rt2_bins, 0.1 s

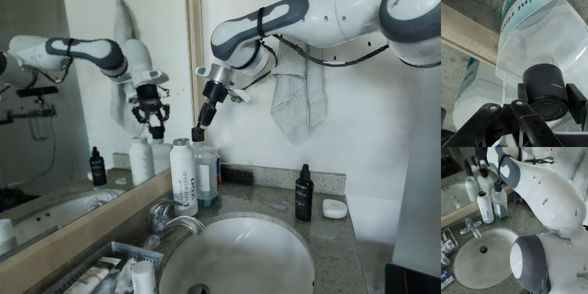R 752 -162 258, 30 29 -91, -71 70 0, 43. Camera 264 448 402, 54 -81 -25, -84 -55 -3

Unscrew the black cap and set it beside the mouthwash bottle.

0 128 128 134 129 128 128 161
